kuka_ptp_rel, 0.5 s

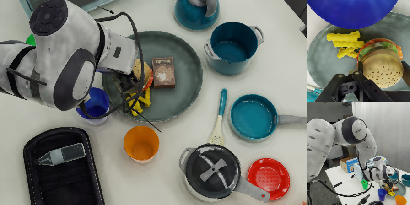R joints 13 39 -7 -115 -28 176 45, 668 101 63, 39 -5 -92, 14 99 0, 61. Camera 485 -282 918, 20 32 -93, 85 -53 0

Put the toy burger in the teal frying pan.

PTP_REL {A1 -12.75, A2 2.67, A3 8.91, A4 7.05, A5 2.39, A6 -4.05, A7 -13.31}
GRIP(21.3)
